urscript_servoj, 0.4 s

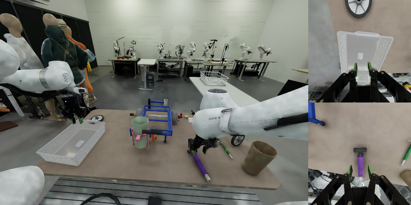R joints 6 -30 24 -160 15 131 4, 310 -243 70, 1 1 -100, 24 -97 0, 54. L joints 28 -14 -18 -135 -9 113 9, 423 461 137, -13 -7 -99, 11 -99 5, 39. Camera -102 -27 571, 88 4 -47, 6 -100 1
servoj([0.1026, -0.5218, 0.4225, -2.7858, 0.2660, 2.2790, 0.0728]) # right
rq_move(89) # right
servoj([0.4804, -0.2518, -0.3109, -2.3574, -0.1505, 1.9751, 0.1556]) # left
rq_move(135) # left

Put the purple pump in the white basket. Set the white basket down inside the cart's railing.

servoj([0.0977, -0.5221, 0.4247, -2.7843, 0.2633, 2.2743, 0.0695]) # right
rq_move(90) # right
servoj([0.5293, -0.3079, -0.1291, -2.4891, -0.1804, 2.0980, 0.5797]) # left
rq_move(134) # left
